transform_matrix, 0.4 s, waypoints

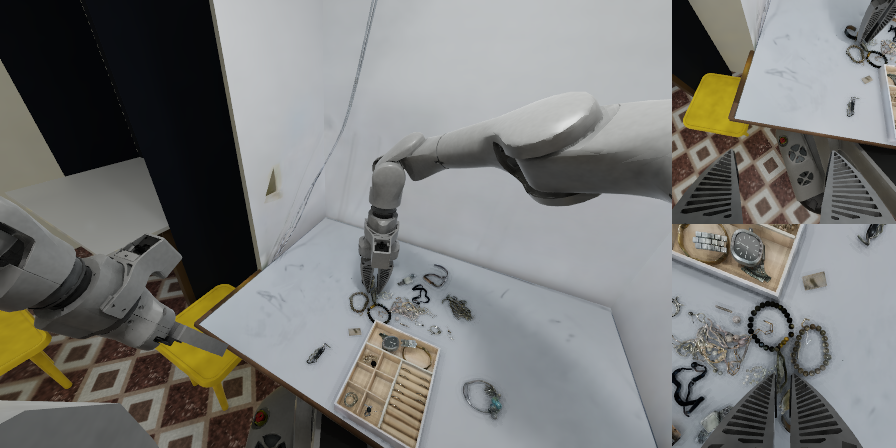R 310 -86 24, -1 0 -100, 11 99 0, 18. L 62 274 145, 38 -14 -91, -35 -94 0, 119. Base. Camera -236 23 577, 85 0 -53, 1 -100 2
right matrix: -0.993 0.113 -0.015 0.310 0.113 0.994 0.005 -0.086 0.015 0.003 -1.000 0.024; gripper: 0.018
left matrix: 0.853 -0.354 0.383 0.062 -0.324 -0.935 -0.143 0.274 0.409 -0.002 -0.912 0.145; gripper: 0.119
base: 0.000 0.000 0.000

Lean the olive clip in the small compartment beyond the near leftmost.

right matrix: -0.993 0.115 -0.012 0.311 0.115 0.993 0.005 -0.083 0.012 0.004 -1.000 0.023
left matrix: 0.854 -0.354 0.382 0.062 -0.324 -0.935 -0.143 0.274 0.408 -0.001 -0.913 0.145
